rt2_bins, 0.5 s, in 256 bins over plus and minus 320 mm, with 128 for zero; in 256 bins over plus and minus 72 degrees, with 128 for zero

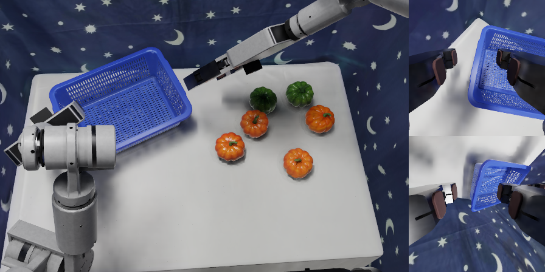R 598 -17 178, 11 64 -76, -50 70 52, 101. L 510 374 148, 51 27 -82, 55 -83 7, 102. Camera 66 21 1018, 40 -3 -92, -7 -100 0

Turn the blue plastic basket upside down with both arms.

0 135 139 124 132 128 126 0 131 127 126 131 127 122 0
